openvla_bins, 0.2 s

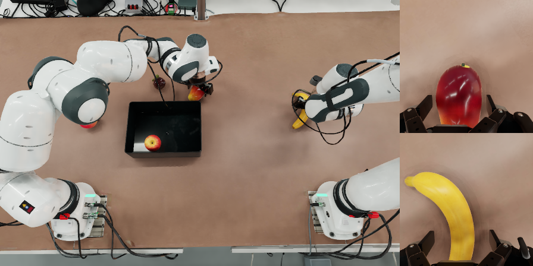R 488 -85 1112, 1 34 94, 88 44 -17, 89. L -11 -201 1157, 1 34 94, 88 44 -17, 89. Camera 1040, -1 -34 -94

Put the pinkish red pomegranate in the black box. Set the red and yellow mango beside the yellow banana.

127 126 122 128 128 128 254 128 126 122 128 128 128 255
